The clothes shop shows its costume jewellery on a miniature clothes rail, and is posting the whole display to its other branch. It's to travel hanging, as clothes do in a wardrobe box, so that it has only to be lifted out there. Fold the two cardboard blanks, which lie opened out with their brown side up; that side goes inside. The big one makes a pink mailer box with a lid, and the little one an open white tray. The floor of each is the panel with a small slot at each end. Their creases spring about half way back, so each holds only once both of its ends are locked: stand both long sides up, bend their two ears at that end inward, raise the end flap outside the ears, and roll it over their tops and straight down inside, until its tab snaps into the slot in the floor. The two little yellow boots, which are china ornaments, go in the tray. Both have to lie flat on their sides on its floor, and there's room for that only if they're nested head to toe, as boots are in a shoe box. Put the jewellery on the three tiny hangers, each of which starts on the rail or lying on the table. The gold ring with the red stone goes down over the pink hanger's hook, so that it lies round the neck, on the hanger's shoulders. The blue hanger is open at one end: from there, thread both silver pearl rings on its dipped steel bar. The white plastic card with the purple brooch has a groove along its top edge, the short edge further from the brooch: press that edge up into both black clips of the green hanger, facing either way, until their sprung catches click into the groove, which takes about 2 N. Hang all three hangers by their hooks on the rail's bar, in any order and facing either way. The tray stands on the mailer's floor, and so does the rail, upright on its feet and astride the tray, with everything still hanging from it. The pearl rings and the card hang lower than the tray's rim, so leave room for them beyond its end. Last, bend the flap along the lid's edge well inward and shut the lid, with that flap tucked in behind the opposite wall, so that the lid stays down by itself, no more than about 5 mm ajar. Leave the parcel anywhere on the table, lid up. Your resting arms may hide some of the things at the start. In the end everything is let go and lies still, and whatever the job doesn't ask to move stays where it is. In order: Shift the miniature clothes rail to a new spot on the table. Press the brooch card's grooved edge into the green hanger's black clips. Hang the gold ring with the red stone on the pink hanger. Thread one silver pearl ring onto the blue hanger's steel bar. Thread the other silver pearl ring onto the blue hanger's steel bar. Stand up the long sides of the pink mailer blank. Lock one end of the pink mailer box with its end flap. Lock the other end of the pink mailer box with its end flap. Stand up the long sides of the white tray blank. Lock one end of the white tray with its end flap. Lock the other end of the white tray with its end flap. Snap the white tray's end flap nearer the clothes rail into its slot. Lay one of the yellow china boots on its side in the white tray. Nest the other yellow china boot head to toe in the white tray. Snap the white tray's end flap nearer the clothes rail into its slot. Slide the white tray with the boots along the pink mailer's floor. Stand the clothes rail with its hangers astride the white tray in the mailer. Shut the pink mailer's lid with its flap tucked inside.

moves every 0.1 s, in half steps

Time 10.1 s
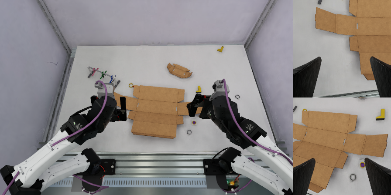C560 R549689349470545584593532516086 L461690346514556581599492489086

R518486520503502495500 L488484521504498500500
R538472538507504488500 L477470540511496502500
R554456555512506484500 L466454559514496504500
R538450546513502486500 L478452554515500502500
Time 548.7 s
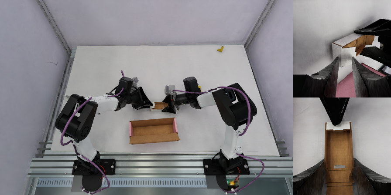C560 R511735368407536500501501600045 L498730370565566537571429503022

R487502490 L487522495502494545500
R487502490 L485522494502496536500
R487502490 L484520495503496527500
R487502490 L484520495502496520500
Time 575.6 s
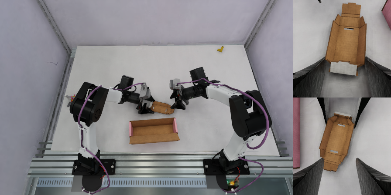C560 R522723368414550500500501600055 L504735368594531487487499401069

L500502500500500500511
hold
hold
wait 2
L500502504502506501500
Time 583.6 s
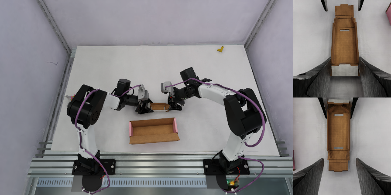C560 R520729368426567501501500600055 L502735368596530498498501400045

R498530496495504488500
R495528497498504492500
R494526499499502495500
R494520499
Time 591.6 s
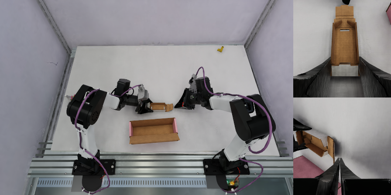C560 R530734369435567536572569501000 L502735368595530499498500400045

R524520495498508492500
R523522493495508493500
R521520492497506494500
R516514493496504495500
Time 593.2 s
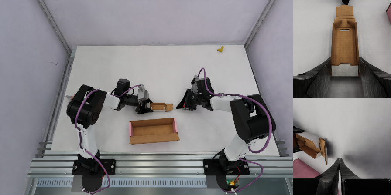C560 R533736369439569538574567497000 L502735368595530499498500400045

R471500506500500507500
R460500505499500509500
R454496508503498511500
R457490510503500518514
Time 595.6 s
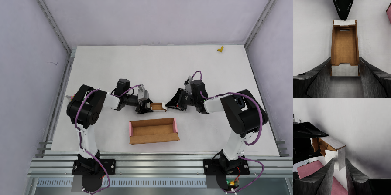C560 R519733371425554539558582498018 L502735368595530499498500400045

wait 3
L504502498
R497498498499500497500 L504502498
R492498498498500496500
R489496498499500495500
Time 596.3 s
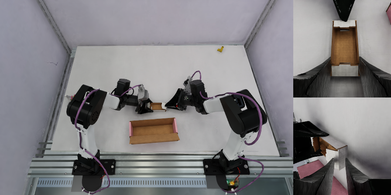C560 R518733370425553538557582499018 L502735368595530499498500400045

R488496500498500492500
R494498503498502476500 L502502497
R496500507500504461500
R499500506501504454500
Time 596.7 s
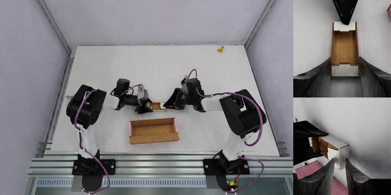C560 R517733370427558536562579497018 L501735368595530499499500400045

R503500502504504454500 L506502494
R507502500504502458500 L510502492
R508500498503502460500 L510502492
R510502499503502460500 L510502492
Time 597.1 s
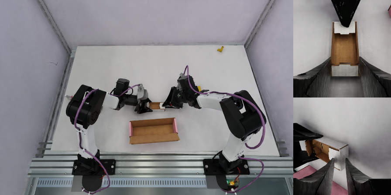C560 R516734371441572537576564497018 L501735369595530500500500400045

R510502499502502457500 L510502492
R511502497503502455500 L510502492
R513504498501502454500 L510502492
R514506499500502456495 L510502492
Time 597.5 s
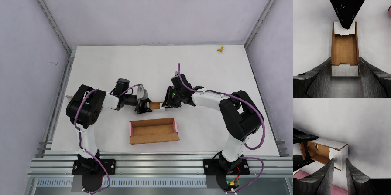C560 R515734371453580538586551498018 L501735369595530500500500400045

R516508500500502456495 L510502492
R517508498500502456494 L510502492
R517506498499502458500 L508502493
R517506498500502468500 L507502495
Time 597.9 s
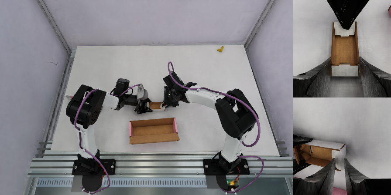C560 R516734371470588537594533498014 L501735369595530500500500400045

R517504498500502477500 L505502496
R516504500501502487500 L505502496
R514504499500502488500 L505502496
R514504499499500490500 L505502496
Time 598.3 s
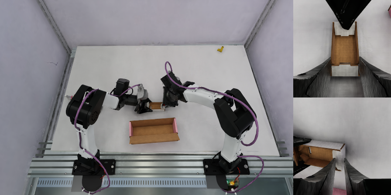C560 R516734371473589537595530498014 L501735369595530500500500400045

R514504499499500490500 L505502496
R514504499499500490500 L505502496
R514504499500502493500 L505502496
R513504498500502493500 L505502496
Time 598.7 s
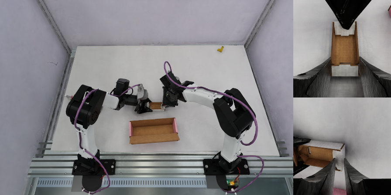C560 R516734371474589537596529499013 L501735369595530500500500400045

R513504498 L505502496
R513504498 L505500496
R511504497 L505502496
R510504499 L505500496
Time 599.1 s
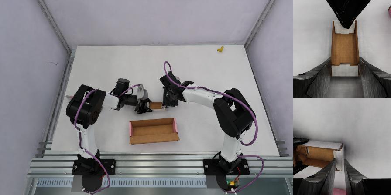C560 R516734370475590537596527498013 L501735369595530500500500400045

R508502498 L505502496
R508502498 L505502496
R507502500 L505502496
R505502499 L505502496
R505502499 L505502496
L505500496
L505502496
R503504499501500491500 L505502496
R503506499499500481500 L505500496
R504508500500500472500 L505500496
R504510500500500468500 L505502496
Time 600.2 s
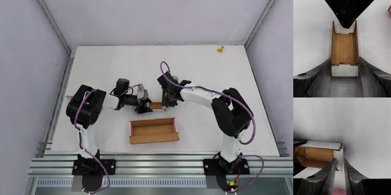C560 R516734370482591537598520499013 L501735369595530500500500400045

R508514498498500464495 L505502496
R510516499497502461495 L505500496
R512514500497502470488 L505502496
R513514498498504480490 L505502496
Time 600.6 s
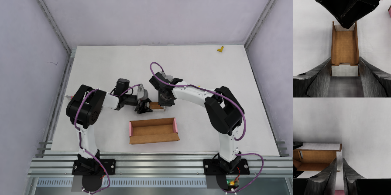C560 R516735370495593537600505500008 L501735369595530500500500400045

R511514497497504489493 L505500496
R507512500500502493493 L505500496
R509512501500504493493 L505502496
R511512502499504490493 L505500496
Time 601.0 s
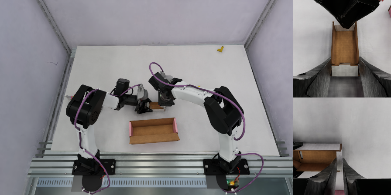C560 R516735371497593537600504500008 L501735369595530500500500400045

R511512502497504485493 L505500496
R512512500498504480493 L505500496
R510512499498502480493 L504500498
R510512499499502486493 L505500496
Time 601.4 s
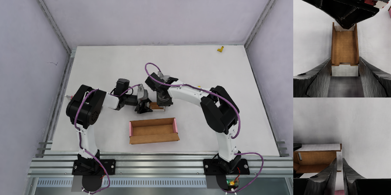C560 R516735371503593537600497500008 L501735369595530500500500400045

R510512499499502490493 L505502496
R508512498500502500493 L505502496
R508512498499502506493 L505502496
R508512498499502506493 L505500496
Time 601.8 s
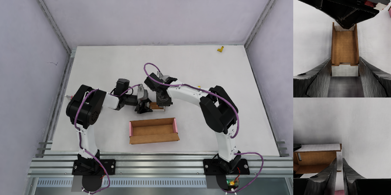C560 R516735371505593538600495500008 L501735369595530500500500400045

R508512498499502506493 L505500496
R506512497497502505493 L505502496
R506512497 L505500496
R506512497 L505502496
R506512497 L505502496
R506512497 L504502498
R506512497 L504500498
R506512497 L505502496
R506512497 L505502496
R506512497 L505500496
R506512497 L505500496
R506512497 L505500496
R504512498497502505517 L505500496
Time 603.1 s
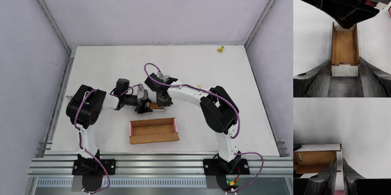C560 R516735371504592538600496500008 L501735369595530500500500400045

R501512498497502505517 L505500496
R501494498497502505515 L505502496
R491464504499500509500 L505502496
R485444505501500510500 L504500498
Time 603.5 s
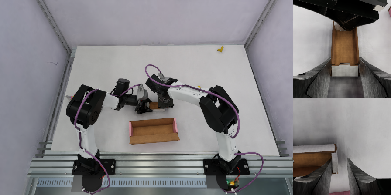C560 R518737369507593536600493499024 L501735369595530500500500400045

R485426505501500510500 L505502496
R484430507501500510500 L502502497
R484438507503500511500
R484450507505500512500
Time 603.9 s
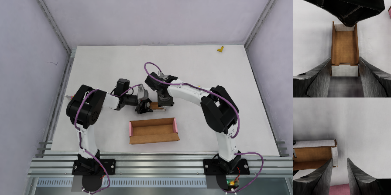C560 R519733369508594534600491499024 L501735369595530500500500400045

R483456509506500513500
R483456509506500513500
R483456509506500513500
R483456509506500513500
R483460509506500513500
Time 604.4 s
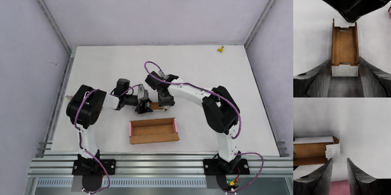C560 R519730368508594534600491499024 L501735369595530500500500400045

R482472510506500513500
R481490509503500511500
R484506507500500507500
R485510505499500506500
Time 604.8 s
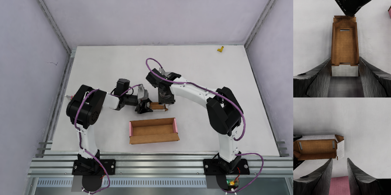C560 R518726369505593536600495499024 L501735369595530500500500400045

R487510506
R490510506
R494510503
R497512501
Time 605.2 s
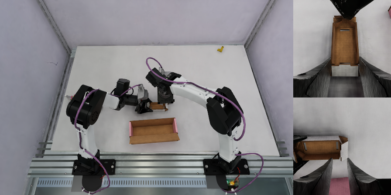C560 R517726370503593537600497499024 L501735369595530500500500400045

R500512500
R501510498
R504508498
R502504497
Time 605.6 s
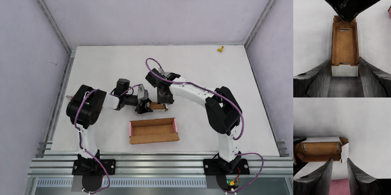C560 R517728370503593536600497499024 L501735369595530500500500400045

hold
hold
R517498498501500514493
R531496499501500531493
R543492497502500545488
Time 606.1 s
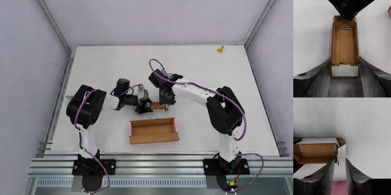C560 R520730369499594534600502497017 L501735369595530500500500400045

R546474501505498554493
R526462506511494560491
R515466506512490563495
R505488503510488562500
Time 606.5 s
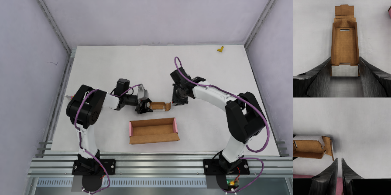C560 R529728370480592535597524492005 L501735369595530500500500400045

R496504502510488562500
R486516501510486562500
R478516501512486563500
R474510505515488565496
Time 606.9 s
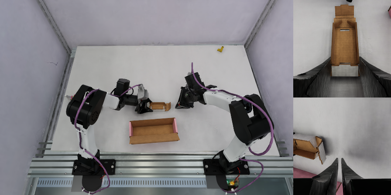C560 R532735369456583535586550491003 L501735369595530500500500400045

R472508509517488563500
R464502509515490553500
R457498507513490540500
R454486503510490534508
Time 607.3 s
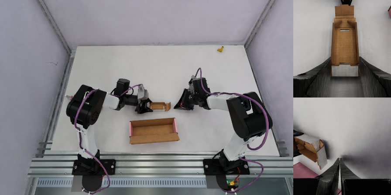C560 R530737370440570538574567494000 L501735369595530500500500400045

R460478497510492531508
R466480494507494532513
R470482487504494533508
R472488488503494527509
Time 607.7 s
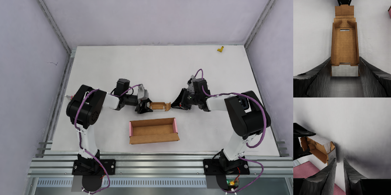C560 R526735371432562539566575496012 L501735369595530500500500400045

R474488489503494523500
R476486490503494518506
R477488489503494515500
R475490488502494513500
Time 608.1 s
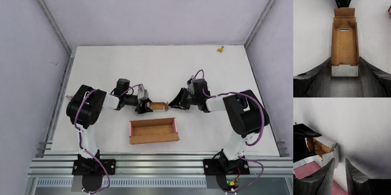C560 R524734372428557540561579496018 L501735369595530500500500400045

R474494485501494510500
R474496485502494508500
R471496483503492506500
R475496483501492505500
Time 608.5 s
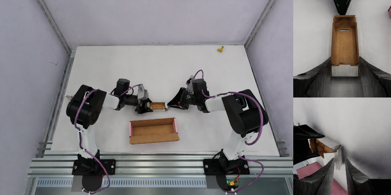C560 R522734372427555540559581495018 L501735369595530500500500400045

R480498483502492504500
R484500484502494504500
R486500485502494504500
R486500485502494504500
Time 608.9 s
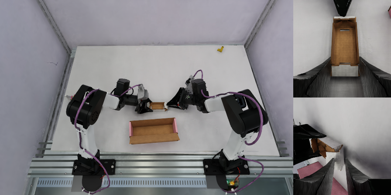C560 R521733372426555540558581496018 L501735369595530500500500400045

R487502486501494503500
R490504485501494503500
R495504488
R499504490
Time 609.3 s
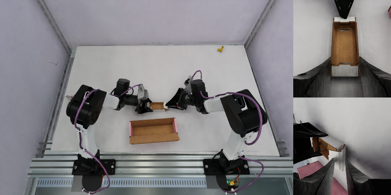C560 R520733371425553540558582498018 L501735369595530500500500400045

R501502491
R500502493
R500502496
R500502496
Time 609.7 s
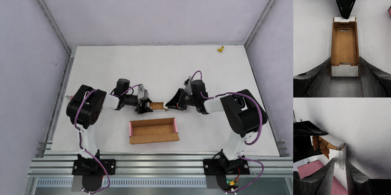C560 R520733371425553539557582498018 L501735369595530500500500400045

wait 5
R497500501498500496500
R493500500499500495500
R487498502500500493500
R486492508501502491500
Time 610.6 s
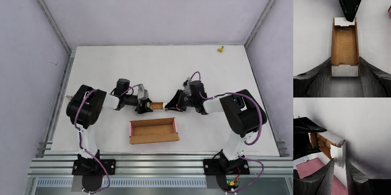C560 R518734368424555536558581497018 L501735369595530500500500400045

R490490517504504477500
R493488524506504462500
R494488522507504456500
R497488521509504457500
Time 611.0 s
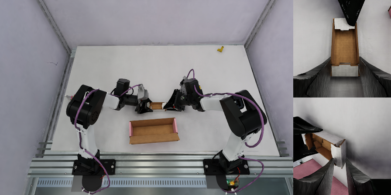C560 R517735368431564533567574496019 L501735369595530500500500400045

R500488523512506460500
R502488524512506463500
R503490523512504460500
R503490523510504459500
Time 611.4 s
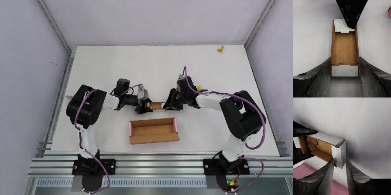C560 R516735368444576533580560497019 L501735369595530500500500400045

R504490521511504458500
R507492523509504457500
R507494523508504458500
R508496521506504457500
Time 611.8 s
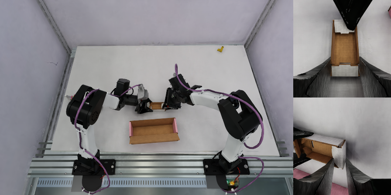C560 R516735368459585533590544498019 L501735369595530500500500400045

R510498522509504457495
R509498519507504456495
R511500520507504456495
R510500518507504456500
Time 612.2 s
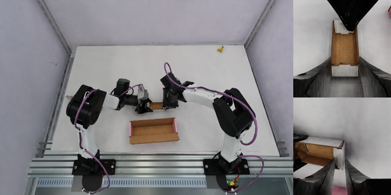C560 R516736368475591533596527499015 L501735369595530500500500400045

R510502518507504456500
R510502518507504456500
R512502516508504467500
R513498514508506479500
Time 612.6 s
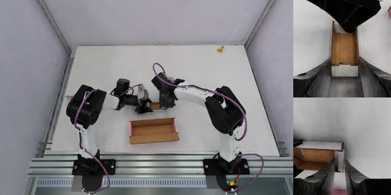C560 R516737369490594534599510500015 L501735369595530500500500400045

R513496514507506488500
R513494514506506490500
R514494513505506491500
R513494514505506491500
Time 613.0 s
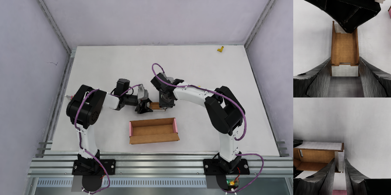C560 R516737369491594534600509501015 L501735369595530500500500400045

R514494513505506491500
R512494512507506492500
R512494512506504494500
R510494511505504496500
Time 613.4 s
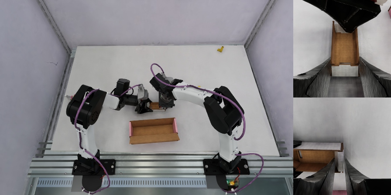C560 R516737369494594535600506500015 L501735369595530500500500400045

R508496510
R505496507
R505496507
R503496506
R503498506
R503498506
R501498505
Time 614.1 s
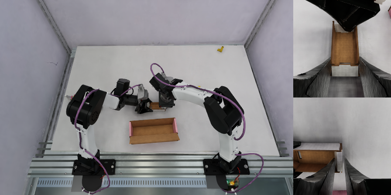C560 R517736370495593536600505499014 L501735369595530500500500400045

R501498505
R502498504
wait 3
R501500503500500493500
R499500502499500486500
R499500502499500486485
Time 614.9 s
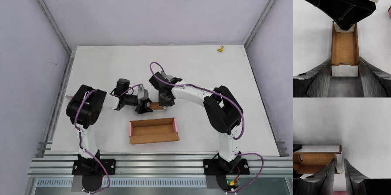C560 R517735372498593537600503498012 L501735369595530500500500400045

R500506493500498488485
R500510484498498492491
R499508486499498495492
R499508486499498495492
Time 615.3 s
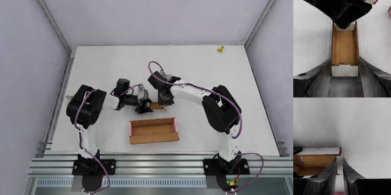C560 R517735372500593537600501498009 L501735369595530500500500400045

R499508486499498495492
R499508486
R501508487
R502508489
